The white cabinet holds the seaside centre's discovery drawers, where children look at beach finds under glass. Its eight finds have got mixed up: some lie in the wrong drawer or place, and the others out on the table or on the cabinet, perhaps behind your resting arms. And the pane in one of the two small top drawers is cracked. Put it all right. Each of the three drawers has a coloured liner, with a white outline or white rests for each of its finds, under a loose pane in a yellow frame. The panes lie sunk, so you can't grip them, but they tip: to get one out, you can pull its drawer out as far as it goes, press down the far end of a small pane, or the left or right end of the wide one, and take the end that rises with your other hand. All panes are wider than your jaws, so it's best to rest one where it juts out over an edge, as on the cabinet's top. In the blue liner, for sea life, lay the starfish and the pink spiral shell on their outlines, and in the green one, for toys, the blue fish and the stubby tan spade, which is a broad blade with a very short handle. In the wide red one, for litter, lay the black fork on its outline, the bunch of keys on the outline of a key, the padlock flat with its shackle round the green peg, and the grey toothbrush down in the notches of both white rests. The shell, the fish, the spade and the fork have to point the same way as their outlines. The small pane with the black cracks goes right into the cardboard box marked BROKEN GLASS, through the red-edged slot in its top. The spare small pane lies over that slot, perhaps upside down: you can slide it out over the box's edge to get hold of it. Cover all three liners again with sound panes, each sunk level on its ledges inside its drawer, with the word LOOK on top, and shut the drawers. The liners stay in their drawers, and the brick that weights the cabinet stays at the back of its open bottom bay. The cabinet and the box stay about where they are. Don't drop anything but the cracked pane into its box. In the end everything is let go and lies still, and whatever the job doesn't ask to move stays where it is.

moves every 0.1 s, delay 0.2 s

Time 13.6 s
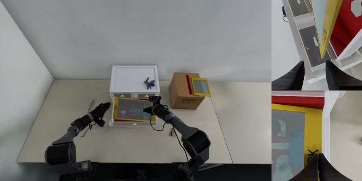C555 R535731369503590543600496502000 L457710366567517573472596503029

R489501495 L499496500
R489500495 L499496499
R489500495 L500497499
R488501495
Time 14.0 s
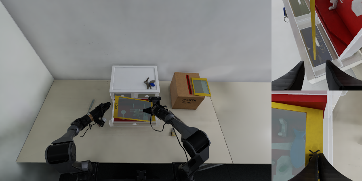C555 R535731369502590543600497502000 L457710366567516572472596504029

R490500496
R491500496
R492498498
R494497500
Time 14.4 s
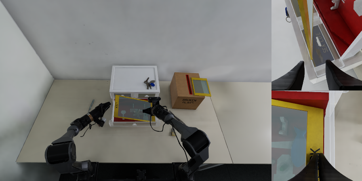C555 R534732368502591542600497503000 L457709366568515572473596505029

R495497500
R495497500
R495497500
R496497500
R497498500
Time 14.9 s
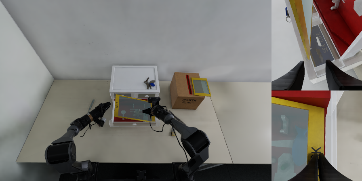C555 R534732368502591542600497503000 L457709366568515572473596505029

R497498501
R498499501
R499499501
R499499501
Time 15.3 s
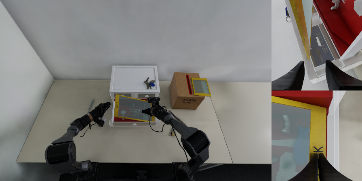C555 R533732368501591542600497503000 L457709366568515572473596505029

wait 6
L508496501499500503500
L516492502499500507500
L522493504500499508500
L525495506501499507500
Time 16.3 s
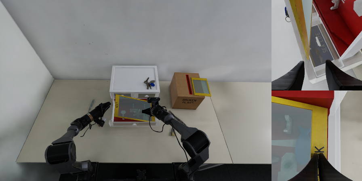C555 R533732368500590543600498503000 L459709366567518572471596503029

L524500507501499504500
L523502509
L519504509
L516506508
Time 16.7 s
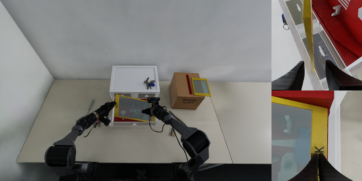C555 R533732368500590543600498503000 L467709367567521571466594504029

L509504506
L504501504
L502500503501499501471
L502500502500499501471
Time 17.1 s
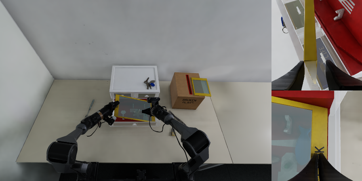C555 R533732368500590543600498503000 L471710368566521572465594504029

L502500502500500501486
hold
hold
hold
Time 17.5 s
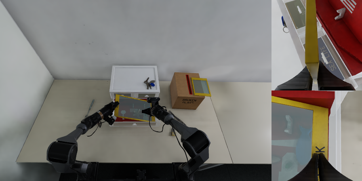C555 R533732368500590543600498504000 L471710369566521572466594504004

hold
hold
hold
hold
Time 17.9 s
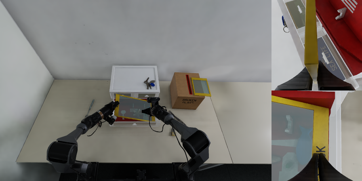C555 R532732368500590543600498504000 L471709369566521572466594505004

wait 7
R501487500
R502475500
R509462497499499499500
R517452496500497500500
R536452484499491502500
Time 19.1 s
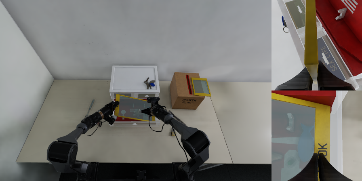C555 R532729366500592540600498504000 L471710369566521572466594504004

R555459473497486504500
R567465464499484505500
R569469458502484507500
R568469458510488507500 L497497500500500498496
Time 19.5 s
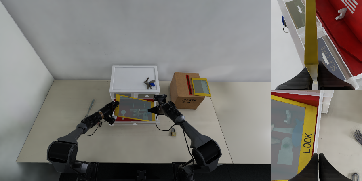C555 R546715359491593536599504516000 L471710369566521572466594504004

R567468458517491506500 L494494500500499495496
R561470462523497501500 L493492499500500493496
R555472465526501497500 L492488499501500491496
R541478474522503495500 L488483498501500488496
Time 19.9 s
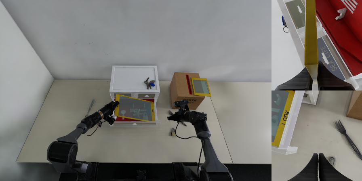C555 R569706345479586547596510525000 L471710369566521572466594504004

R529483482517503494500 L485479497501500485496
R514488490510502495500 L488475493501501483496
R507492495505501497500 L493471490502501481496
R503495497502501498500 L500471492503502484496
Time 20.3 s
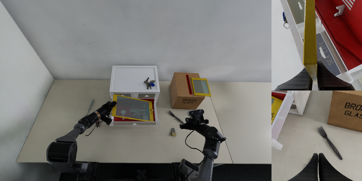C555 R580701339484575564597501522000 L465710368566518572471596502004

R502496497 L505470493504502486496
R502496497 L507470495504503488496
R502496497 L507471495504503488496
R502498498 L507471496505502488496
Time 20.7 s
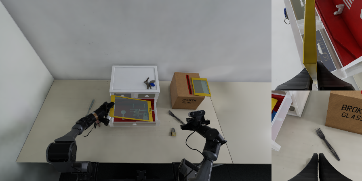C555 R580700338485574565597500522000 L464710367566517573475597500004

R502498499 L507470496505502489496
R501499499 L507474496505502490496
L504481498503502492496
L502490500502501496496
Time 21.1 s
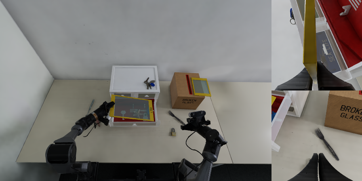C555 R580700338486574566598500522000 L465705366568511572481598502004

L500495501
L498498502
L498499502
L498499502
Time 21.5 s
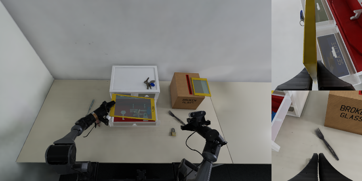C555 R580700338486574565598499522000 L466703366570507571485599504004

L499499501
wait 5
L489495494500497496496
L478490487500495492496
L465484477500492487496
L459480469500491484496
L465484481500492486496
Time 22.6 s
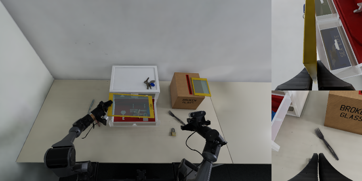C555 R580700338486574565598499522000 L458699364564502577491599505004

L474490497500494489496
L482498524499496494496
L487503544498497496496
L486505559498497497496
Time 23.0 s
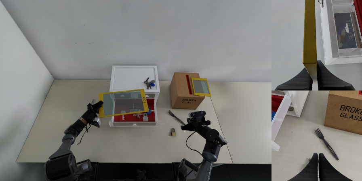C555 R580700338486574565598499522000 L448693362557493582502600507004

L486506564498496498496
L487507564498496499496
L488508564498496499496
L488508564498496499496
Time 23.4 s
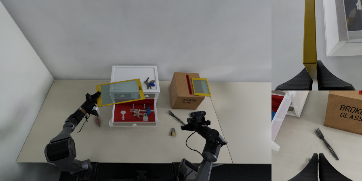C555 R580700338486574565598499522000 L442693382552492585503600508004

L489508564498496499496
L489509560498497499496
L490510557498497498496
L495520538497498498496
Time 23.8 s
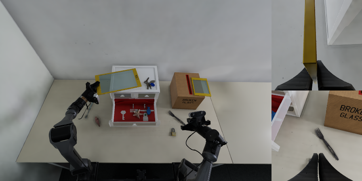C555 R580700338486574566598499522000 L437694404548492587502600509004

L500529522497499498496
L504529508
L506523503
L506512500
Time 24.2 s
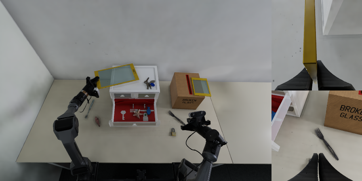C555 R580700338486574566598499522000 L434702414545493589503600506004

L507507499
L507506498500502499516
L507506498499502499516
L507507498499502500511
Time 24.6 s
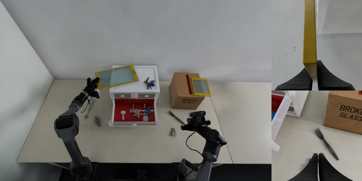C555 R580700338486574566598499522000 L434703415545492589503600507008

L507509499
L506509499
L505509499
L504508499
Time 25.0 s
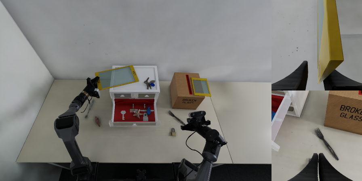C555 R580700338486574566598499522000 L435702415545491589505600508019

L502507499
L501506499
L500504500
L499504500
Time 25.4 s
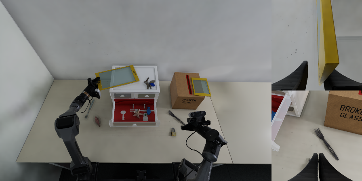C555 R580700338486574566598499522000 L436703414546491588504600508019

L499504500
L499503500
L498503501
L499502501
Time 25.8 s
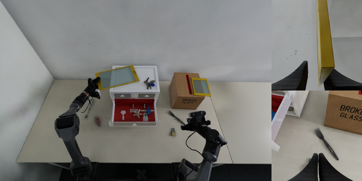C555 R580700338486574566598499522000 L436703414547492588504600507019

hold
hold
hold
R487505504496492501514 L486501494
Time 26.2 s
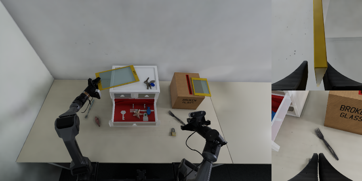C555 R580700338486574566598499522000 L436704414547492588504600507019

R473509508491484501508 L474501487500499500500
R452516514484474500511 L462501479497495499500
R439525518477468499506 L456498474495491498500
R430530521475466495515 L458492473490480495500
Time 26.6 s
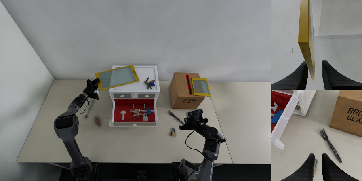C555 R572701340477578558593500537011 L430707411545495589503600504019

R427531522476467492511 L460492475484471493500
R426532522480471488515 L457493475480464489500
R426531522483473486511 L455493475479462486500
R427531522488477484516 L457498475479463481500
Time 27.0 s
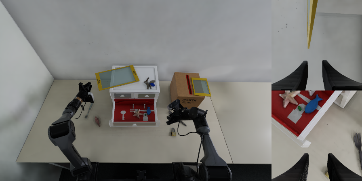C555 R548710348467591523572509568031 L417705402520509598508599490019

R428532523492480483511 L459503475479463478500
R433530522497485484514 L466512477478465476500
R439527520500489486509 L471518480477467475500
R456521515501493490507 L479524485477469475500
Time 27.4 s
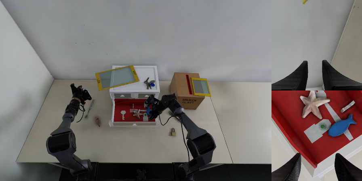C555 R523720357480598507554505584051 L405707394483535592535590473019

R470516510501496493500 L484529489477469475500
R486511504500498495500 L489540493475470476500
R496507501499500497500 L493549495473472475500
R500505499 L498554495472473473500
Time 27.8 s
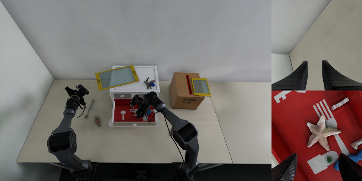C555 R510725362487599508548499588057 L399716390467564569567568469019

R500505498 L500554495472473471500
R500505498 L505553495472475471500
R500505499 L509552495473477470500
R500504499 L522541496478486476500
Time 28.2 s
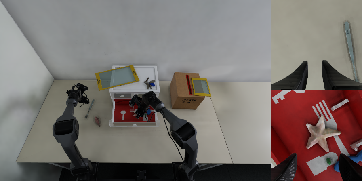C555 R510725362488599507549499587057 L399734390475591533590534475019

R500502499 L535531497483494482500
L534516499490500490500
L530506502495503495500
L519499503499503498500
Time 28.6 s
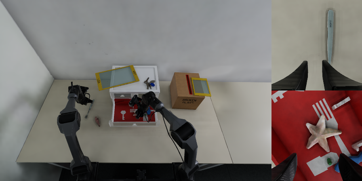C555 R510726361489599507549500587057 L407747389493599509598509481019

L509497503
L503496503
L501496502
L501496502
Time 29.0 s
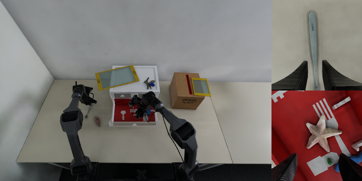C555 R510726361489599507549500587057 L411747389494600508597508478019

L501496502
L501497502
L500497502
L500497502
L500498501
hold
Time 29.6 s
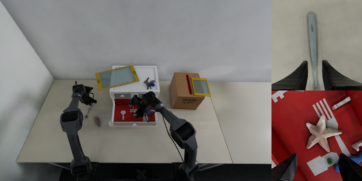C555 R510726361489599507549500587057 L412747390494599508597507478019

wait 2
R499511501 L500510502
R498522502 L500521504500499500500
R496534502 L500533505
R496541502 L500542505
R496535502 L500539502
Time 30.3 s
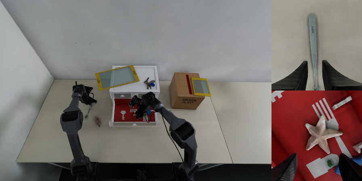C555 R510731362489599506549500587057 L412750391494599509597507479019

R497527502 L501532500
R497514501 L501520499
R498507501 L501512499
R499504500 L502508499
